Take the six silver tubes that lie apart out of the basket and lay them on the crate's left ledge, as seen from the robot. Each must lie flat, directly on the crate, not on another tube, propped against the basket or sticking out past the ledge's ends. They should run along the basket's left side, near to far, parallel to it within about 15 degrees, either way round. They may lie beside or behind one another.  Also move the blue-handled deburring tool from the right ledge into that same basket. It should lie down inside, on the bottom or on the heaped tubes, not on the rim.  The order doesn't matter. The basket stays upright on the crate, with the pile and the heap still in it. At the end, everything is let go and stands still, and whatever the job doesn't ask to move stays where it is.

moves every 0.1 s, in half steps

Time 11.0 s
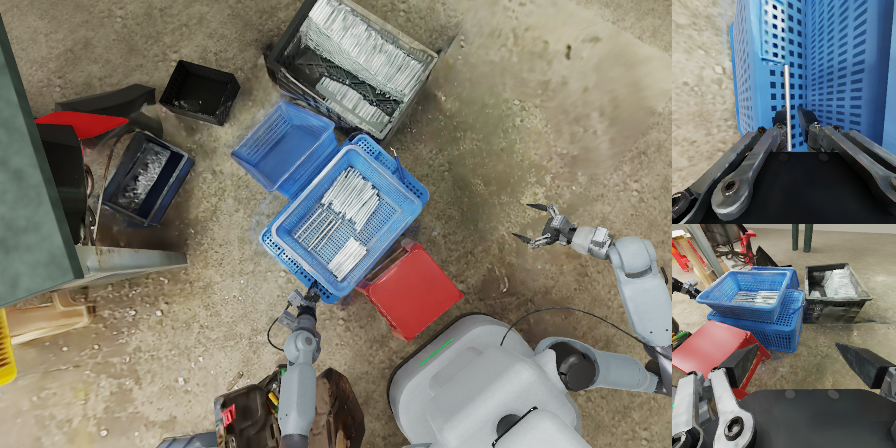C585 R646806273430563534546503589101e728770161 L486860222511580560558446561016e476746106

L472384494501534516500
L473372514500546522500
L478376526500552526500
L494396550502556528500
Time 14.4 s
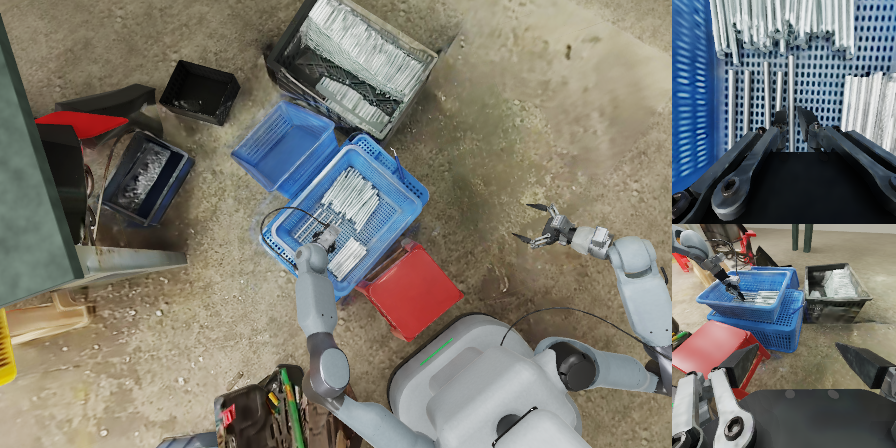C585 R646806273430563534546503589101e728770161 L498870263519594529581502441016e496747170

L500506502
hold
L498504500500500500484
L498502500500500500484
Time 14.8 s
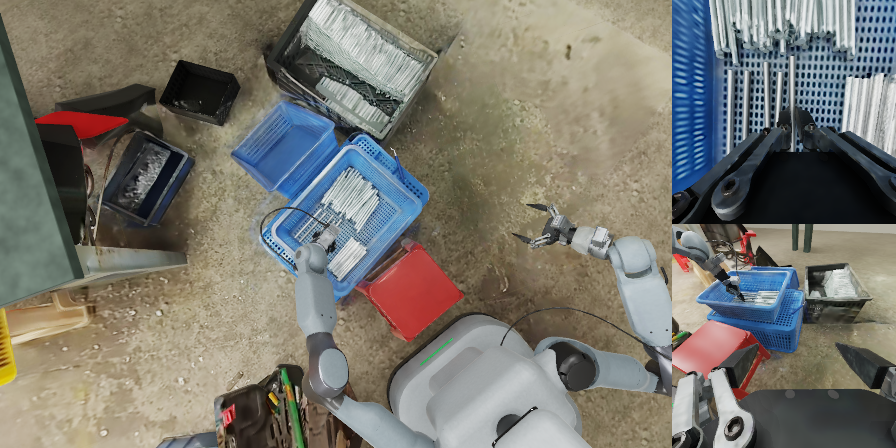C585 R646806273430563534546503589101e728770161 L499870264519594529581502441008e495749169

L498502500500500502493
L498502500500500502493
L498502500500500502493e496506496
hold
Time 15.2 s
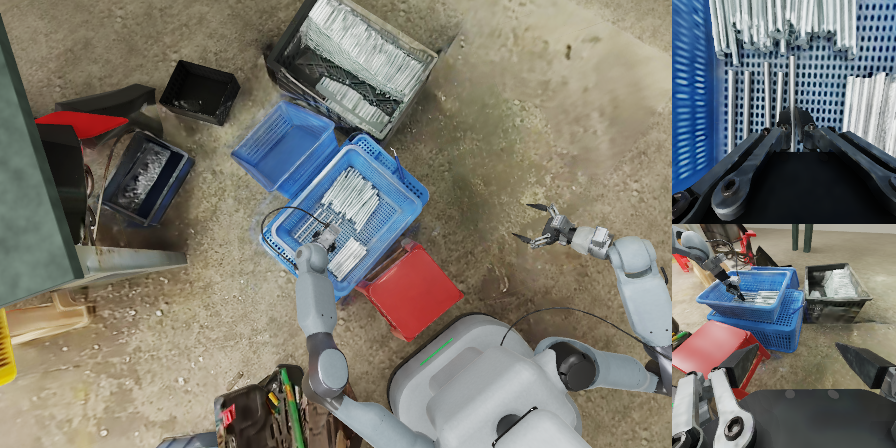C585 R646806273430563534546503589101e728770161 L498870264518594529581503441008e495749169

hold
hold
hold
L498494498
L500488500
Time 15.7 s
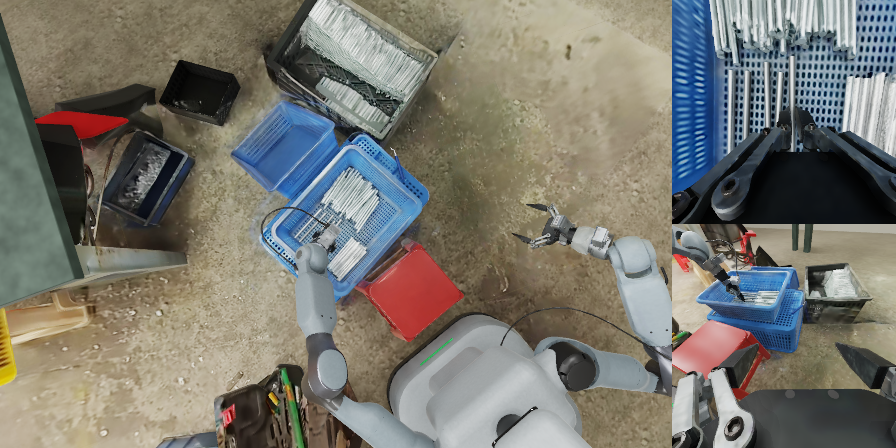C585 R646806273430563534546503589101e728770161 L499870263518594529581503441008e494748168

L498450498500494496493
L498412496502486494493
L489382489503472492493
L494372477501462486493
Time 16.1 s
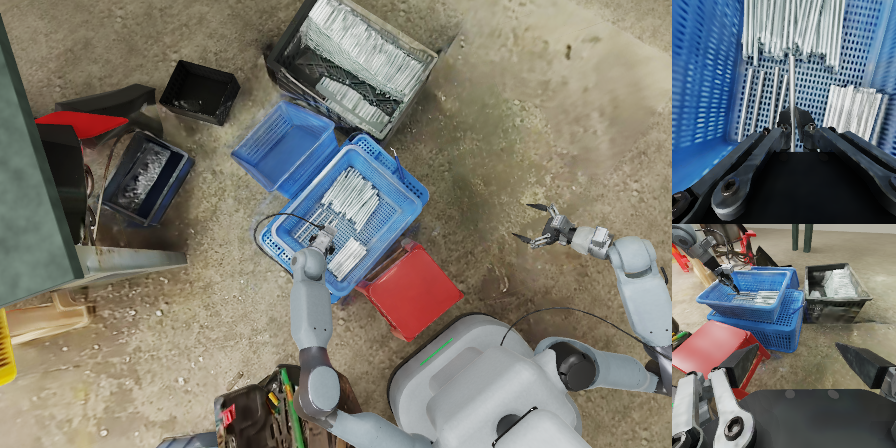C585 R646806273430563534546503589101e728770161 L497853261518593532590498456008e490739160

L491376467503456484493
L487382463503454484492
L493404461503458484492e480440424
L493418467503462486492e499424444
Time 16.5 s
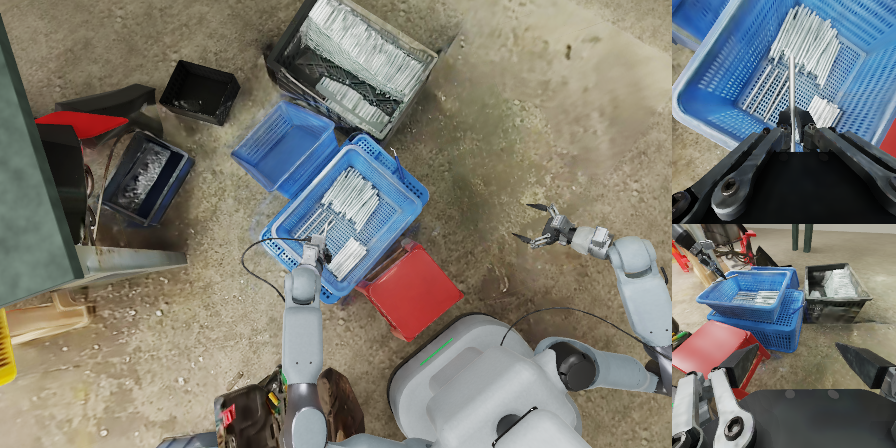C585 R646806273430563534546503589101e728770161 L495831254517590540598486489008e483728143

L483436458501464490493
L476444454501464490492
L477456444501460488492e499454434
L473464440501456488492e504452430
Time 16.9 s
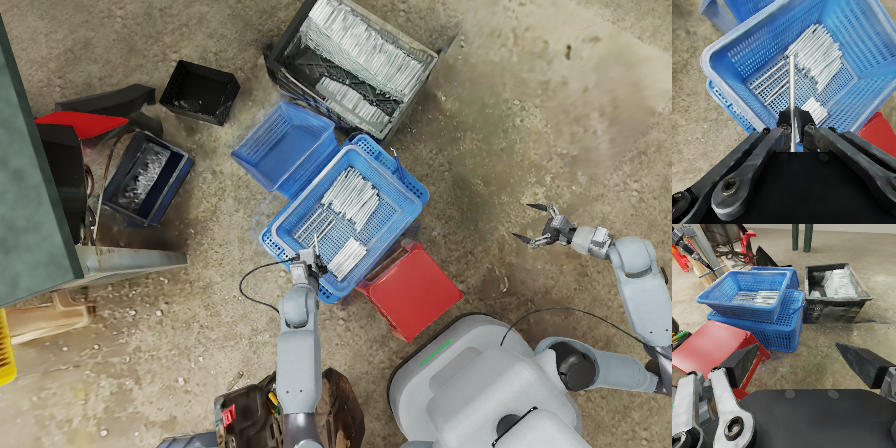C585 R646806273430563534546503589101e728770161 L491821244512588545596477519008e483719129

L461494416501452486492
L452520400501448482492
L460564402499452482492
L472588421501458486492e490526447
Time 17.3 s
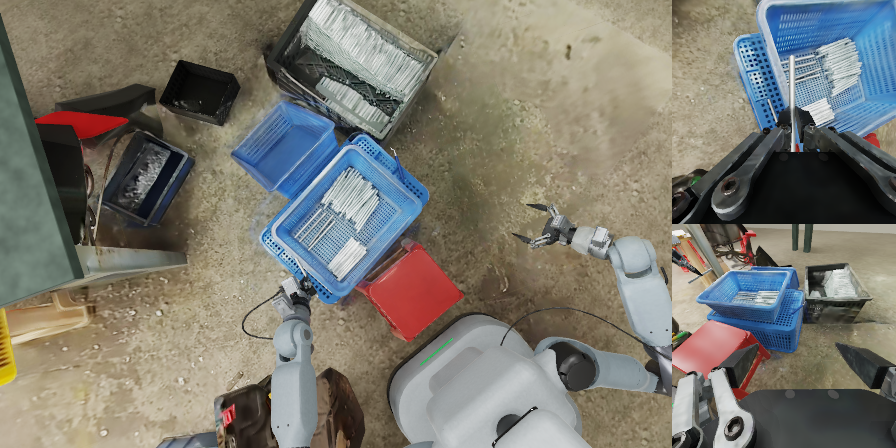C585 R646806273430563534546503589101e728770161 L482827228505586550579466551008e480720112

L493612439499466488492e488536479
L502624452499470490492
L516630473499476490492
L521632484499480490492
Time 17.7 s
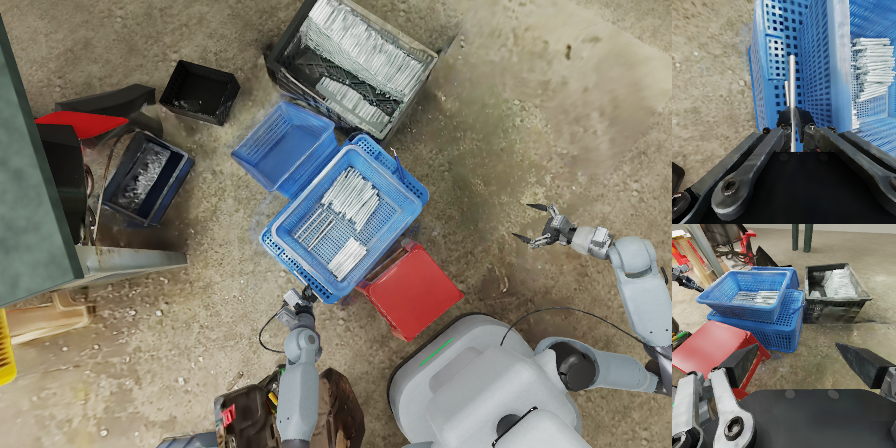C585 R646806273430563534546503589101e728770161 L482852221500586551564461566008e478730113

L520612498499486494492e487570535
L516592503498492498492e490566529
L511556513
L507532511
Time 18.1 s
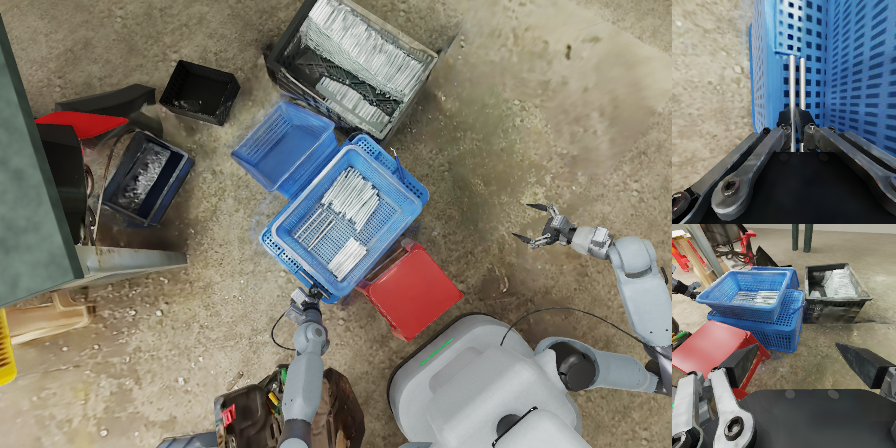C585 R646806273430563534546503589101e728770161 L486869221499587550560461570008e476741119

L499512510
L499506508e498516496
L500500506502498500514e499516490
L498496504502498498508
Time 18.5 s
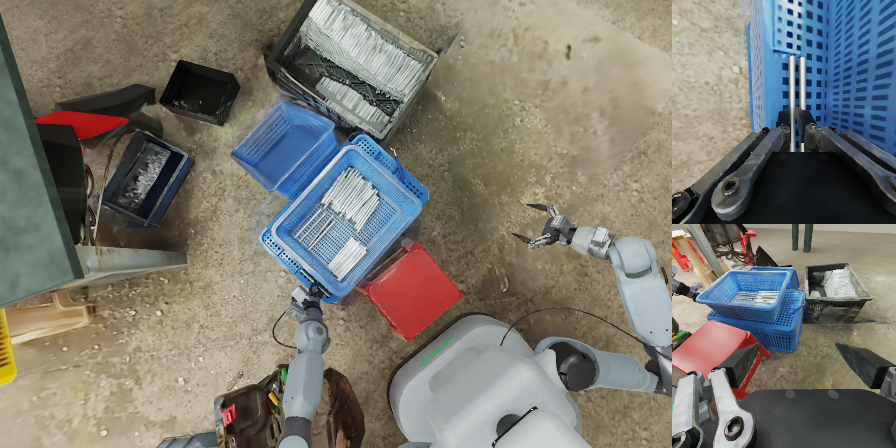C585 R646806273430563534546503589101e728770161 L486870222499586550560460570012e476743119

L498496502502500500505
L496498500
hold
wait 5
L496494500
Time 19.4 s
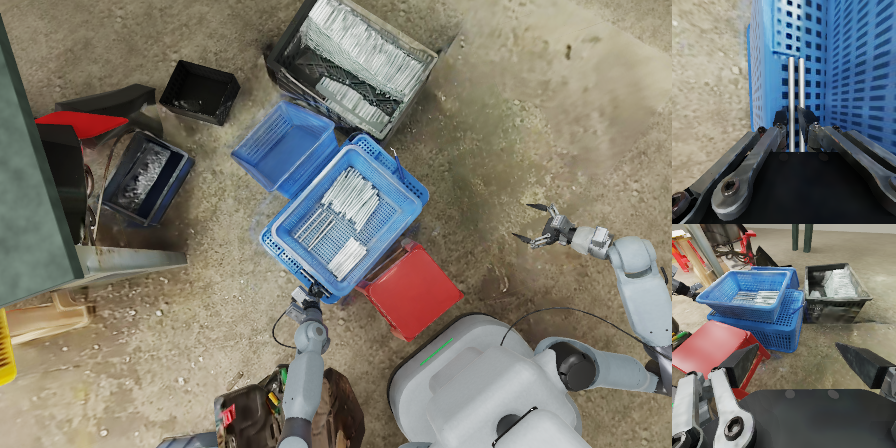C585 R646806273430563534546503589101e728770161 L486870222499586551560460569015e476743118

L496490500
L492460495500504500500
L489434491498508502500
L482398501499522508500
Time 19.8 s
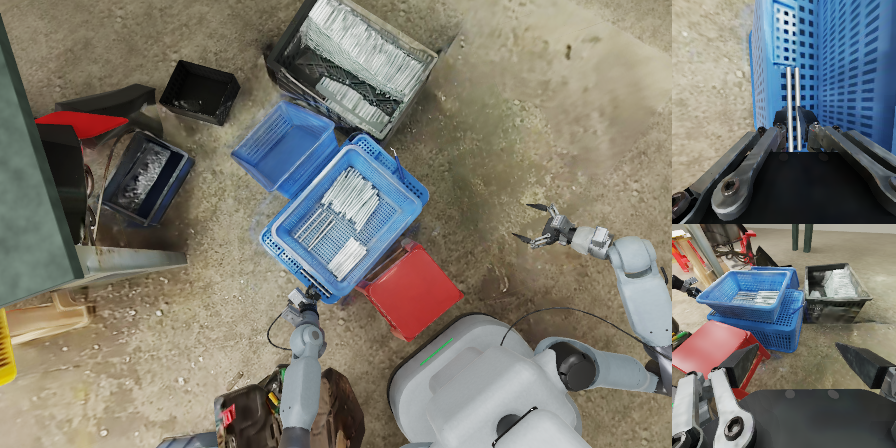C585 R646806273430563534546503589101e728770161 L484861220501587549564462566015e476738113

L485376507501534510500e508456447
L484366525503546514500e511454465
L489368537502556518500
L497396556502558520500
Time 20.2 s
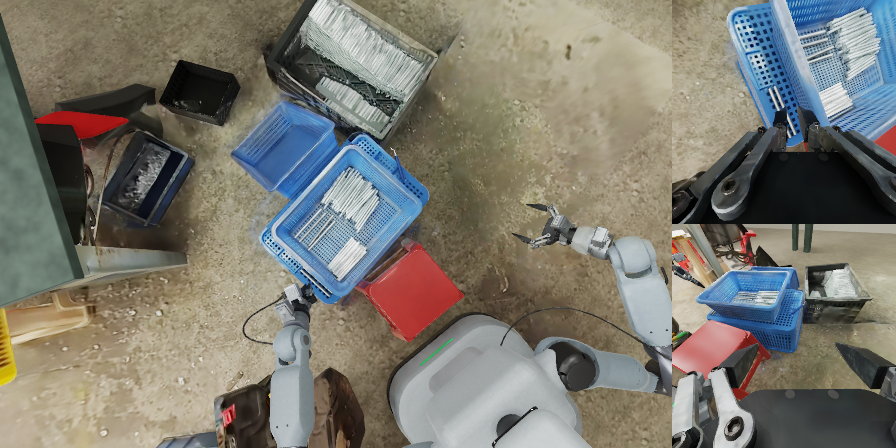C585 R646806273430563534546503589101e728770161 L482836223510587548588470538015e478728110

L506424567502558520500
L518464574501556518500e520446600
L519484582501554518500e528448619
L519520584498558522500
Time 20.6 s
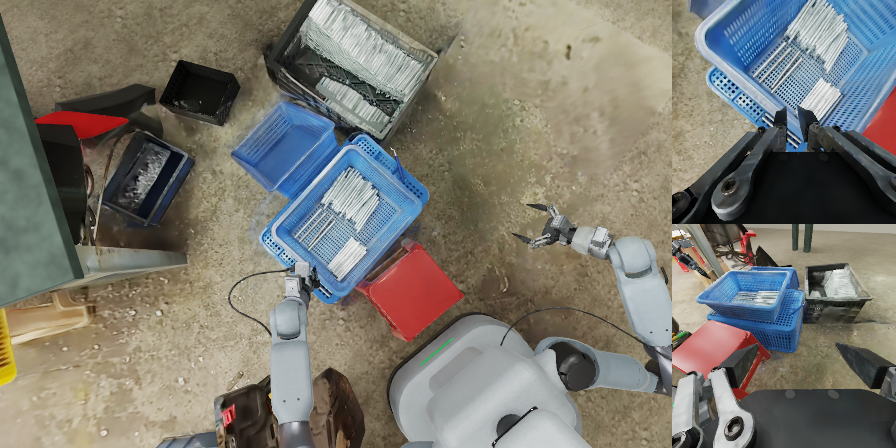C585 R646806273430563534546503589101e728770161 L487830238517589542598483495015e483720130

L522540594498560522500
L530570593498560520500e548524652
L526580595500558520500e556544647
L515600580496552520500
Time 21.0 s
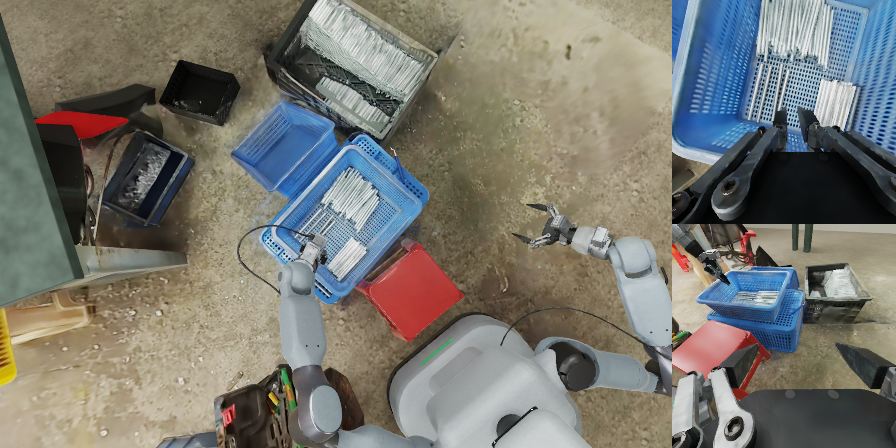C585 R646806273430563534546503589101e728770161 L493844256521592533587497452015e491726157

L516606576499546516500
L508592551499530510500
L500574528500514506500e515580533
L491544513500504504500e499554508
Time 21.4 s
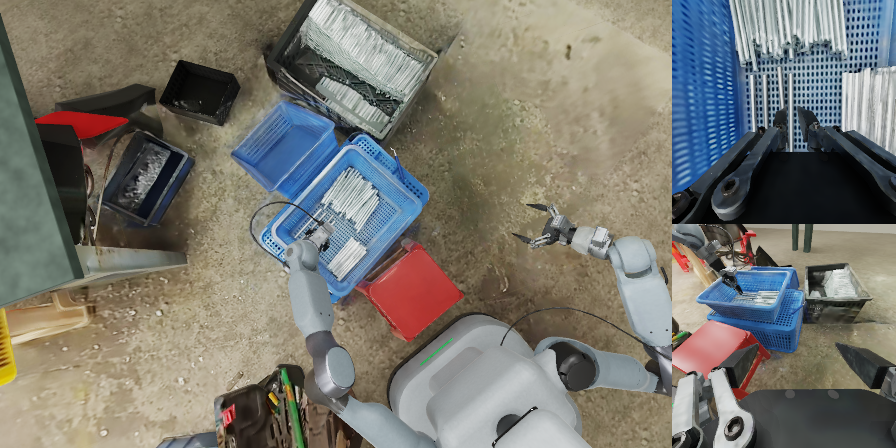C585 R646806273430563534546503589101e728770161 L494861265521594528576502435015e498741172

L505522508
L500506504
hold
L504502502
L504502502
L504502502
L504502502
L504502500
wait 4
L504512504
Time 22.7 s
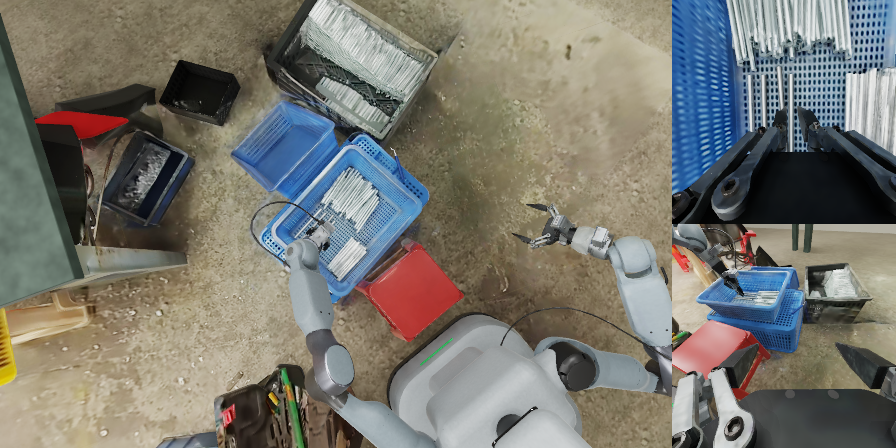C585 R646806273430563534546503589101e728770161 L494863265521594528576502435015e498745172

L507524509
L507532507
L504530504
L498522502e494526496
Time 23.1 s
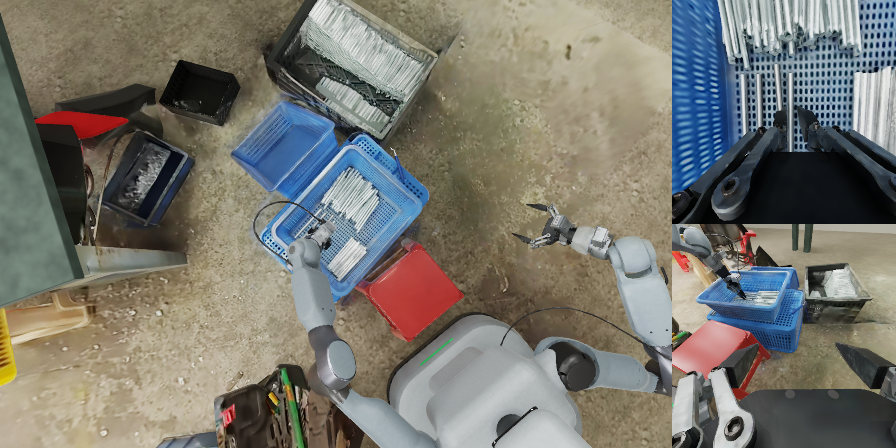C585 R646806273430563534546503589101e728770161 L495869266521594527576502435015e499749174

L498516502e495522494
L502506502
hold
L500504500500500500484
